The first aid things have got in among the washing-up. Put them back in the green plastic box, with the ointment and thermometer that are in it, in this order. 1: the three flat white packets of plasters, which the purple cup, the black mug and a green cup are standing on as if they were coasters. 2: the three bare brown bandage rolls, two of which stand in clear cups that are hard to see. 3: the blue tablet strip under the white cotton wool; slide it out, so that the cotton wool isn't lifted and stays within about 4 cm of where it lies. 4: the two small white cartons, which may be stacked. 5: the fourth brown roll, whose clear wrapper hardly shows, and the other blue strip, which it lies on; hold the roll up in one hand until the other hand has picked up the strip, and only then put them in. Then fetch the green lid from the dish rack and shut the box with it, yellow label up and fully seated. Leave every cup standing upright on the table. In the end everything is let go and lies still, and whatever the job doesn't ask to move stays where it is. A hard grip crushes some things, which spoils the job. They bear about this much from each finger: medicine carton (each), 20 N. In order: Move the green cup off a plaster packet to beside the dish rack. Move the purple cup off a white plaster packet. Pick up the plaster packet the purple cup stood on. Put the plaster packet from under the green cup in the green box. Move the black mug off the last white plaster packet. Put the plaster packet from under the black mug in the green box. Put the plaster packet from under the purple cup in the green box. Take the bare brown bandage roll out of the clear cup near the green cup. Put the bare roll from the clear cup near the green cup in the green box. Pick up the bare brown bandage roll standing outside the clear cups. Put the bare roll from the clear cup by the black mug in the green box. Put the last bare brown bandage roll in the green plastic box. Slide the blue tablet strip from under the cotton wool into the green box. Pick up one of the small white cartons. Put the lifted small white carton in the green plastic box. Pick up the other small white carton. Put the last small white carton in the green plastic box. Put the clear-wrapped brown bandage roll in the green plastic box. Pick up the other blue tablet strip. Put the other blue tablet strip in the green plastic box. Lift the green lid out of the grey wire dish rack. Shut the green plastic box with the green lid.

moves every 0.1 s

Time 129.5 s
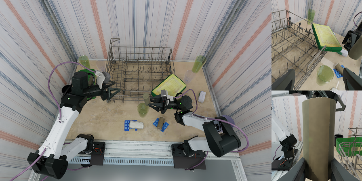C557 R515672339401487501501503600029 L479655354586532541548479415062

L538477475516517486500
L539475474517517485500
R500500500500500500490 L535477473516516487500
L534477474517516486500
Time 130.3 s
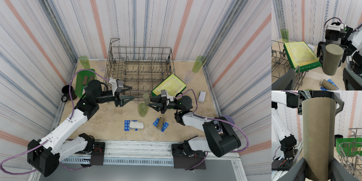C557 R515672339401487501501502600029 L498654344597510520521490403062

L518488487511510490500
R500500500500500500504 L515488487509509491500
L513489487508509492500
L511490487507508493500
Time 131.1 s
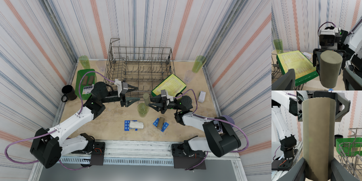C557 R515672339401487501501502600029 L505655344599502513513497401062

L504492486504506495500
R500500500500500500490 L502491487503506496500
L502493487502506496500
R500500500500500500504 L502494487502505497500
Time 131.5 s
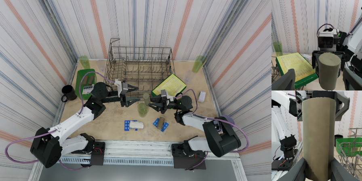C557 R515672339401487501501502600029 L506654343599500512512498401062

L502495488502505497500
L502495488502505497500
R500500500500500500490 L502495488502505497500
L502496488502505498500
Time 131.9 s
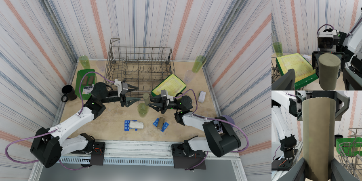C557 R515672339401487501501502600029 L506654343599500512512499401062

R500501500500500500504 L502496488501505498500
L502496488501505498500
L502496488501505498500
R500500500500500500490 L502496488501505498500
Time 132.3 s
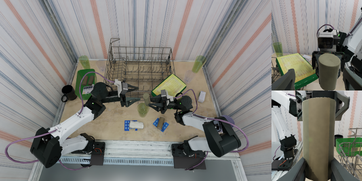C557 R515672339401487501501502600029 L506654343599500512512499401062

L502496488501505498500
R500500500500500500504 L501496489501504498500
L500496492502503498500
L500495495502502498500
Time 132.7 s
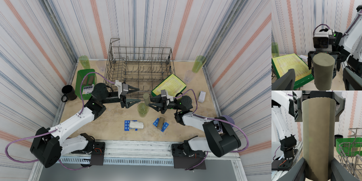C557 R515672339401487501501502600029 L506654341600499508508498400062

R500500500500500500490 L499494496
L499495497
R500500500500500500504 L499496498
L499496498
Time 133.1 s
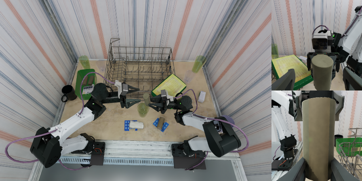C557 R515672339401487501501502600029 L506654341600498507507499400062

L499497498
R500500500500500500490 L499497498
L499497498
R500500500500500500504 L499497498
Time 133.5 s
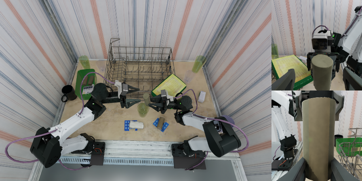C557 R515672339401487501501502600029 L506654341600498507507499400062

L505500497501502499500
L511504496501503499500
R500501500500500500490 L516507497500504499500
L517511501500504500500
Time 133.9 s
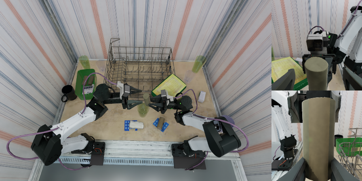C557 R515672339401487501501502600029 L509655339600497503503500400062

R500500500500500500504 L514510503
L509505503
L507502502501501499500
R500500500500500500490 L507502503
